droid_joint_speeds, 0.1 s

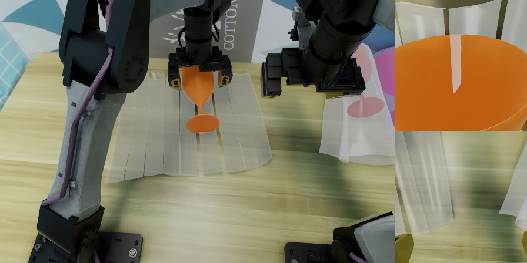R joints 21 78 71 -70 5 19, 255 -147 171, 24 0 -97, 3 -100 1, 94. L joints -25 133 113 -76 3 -32, 386 43 46, -10 0 -99, 13 -99 -1, 92. Camera -84 3 551, 55 6 -83, 6 -100 -3

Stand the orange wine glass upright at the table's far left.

[0.00, 0.00, 0.00, 0.00, 0.00, 0.00, 0.00, 0.00, 0.00, -0.03, 0.02, 0.01, -0.05, 0.12]
